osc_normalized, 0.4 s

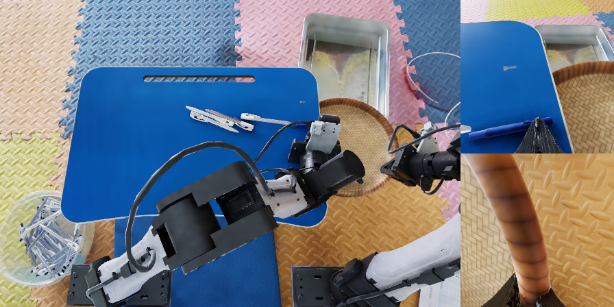R 262 -373 -42, 18 35 -92, -44 -81 -39, 11. L 346 -188 12, 90 -14 -42, -15 -99 -1, 0. Camera 56 -4 722, 31 1 -95, 1 -100 -1

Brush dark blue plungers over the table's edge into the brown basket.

[0.000, 0.000, 0.000, 0.000, 0.000, 0.000, 1.00, 0.046, -0.220, 0.179, 0.003, -0.049, 0.000, 1.00]
